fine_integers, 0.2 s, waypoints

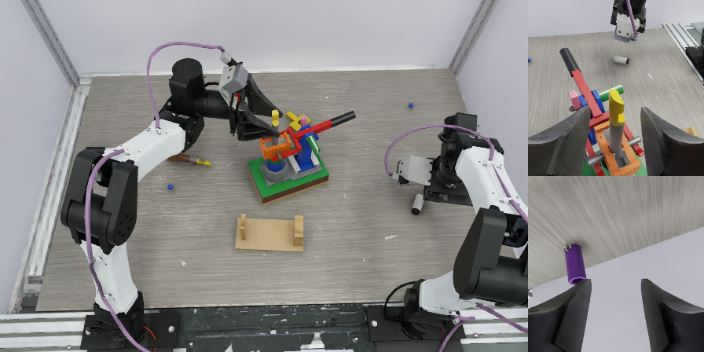R 267 -440 108, 19 -26 -95, 94 -24 26, 47. L 366 -17 256, -16 -99 0, -99 16 0, 47. Camera -182 16 959, 51 -1 -86, -3 -100 -1
26747,-44030,10761,22420,16955,-86,4687,36577,-1680,25591,10877,-12814,10905,4705

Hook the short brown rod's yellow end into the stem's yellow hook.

22590,-46393,9259,22912,18356,-2679,4734,36455,-1685,25782,10819,-12874,10911,4586
